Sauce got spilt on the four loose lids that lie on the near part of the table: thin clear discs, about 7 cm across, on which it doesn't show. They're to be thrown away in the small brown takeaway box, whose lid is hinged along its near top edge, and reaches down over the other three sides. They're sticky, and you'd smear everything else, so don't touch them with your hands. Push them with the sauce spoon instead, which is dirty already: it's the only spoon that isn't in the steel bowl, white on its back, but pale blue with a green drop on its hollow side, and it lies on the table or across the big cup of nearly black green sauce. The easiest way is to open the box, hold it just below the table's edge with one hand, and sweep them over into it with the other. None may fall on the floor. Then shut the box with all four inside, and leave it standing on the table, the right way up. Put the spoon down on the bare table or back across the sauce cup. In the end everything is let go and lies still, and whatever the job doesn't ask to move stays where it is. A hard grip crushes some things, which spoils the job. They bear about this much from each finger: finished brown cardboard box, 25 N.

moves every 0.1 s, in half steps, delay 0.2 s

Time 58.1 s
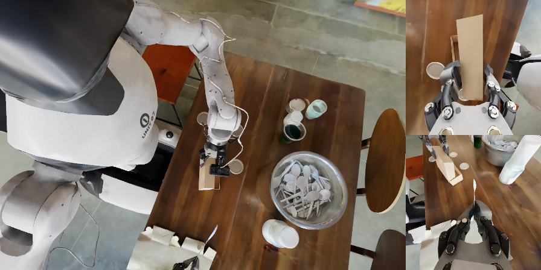C572 R488707209557542571578500437001e385642185 L496721287489586450401491507047e492660396

L468496507498502465490
L467498507499502466490
L467496507499502466490
L472482512499502477490
L478466516499504485490e487500517
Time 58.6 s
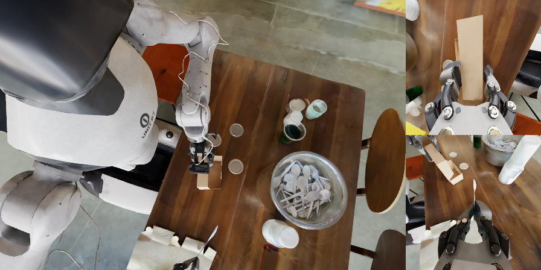C572 R488707209557542571578500437001e386639184 L491719288520583449404527506047e488661400

L505460534499508490490e489474542
Re506486494 L515464550499512498490
Re506484494 L522476541
R500502513 L524486540499506496490
R502504525 L526492552497510499490
